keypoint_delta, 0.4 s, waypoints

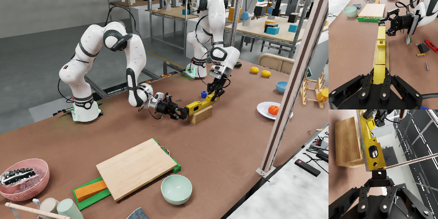R 105 752 1093, 85 -1 -53, -14 -97 -20, 61. L 298 739 1253, -44 82 -36, -62 0 78, 33. Camera 857, -1 55 84, 100 1 0

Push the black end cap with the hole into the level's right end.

R506508497493464490505540507 L501500500521500473479500525
